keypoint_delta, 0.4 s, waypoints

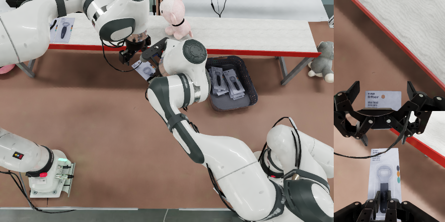R -32 738 473, -33 88 35, 74 0 67, 17. L -123 743 571, -12 99 12, 73 0 69, 89. Camera 1075, 2 92 40, 100 -2 0

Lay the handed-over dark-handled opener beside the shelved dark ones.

R500502498513500511487500488 L497499498504500505496500499
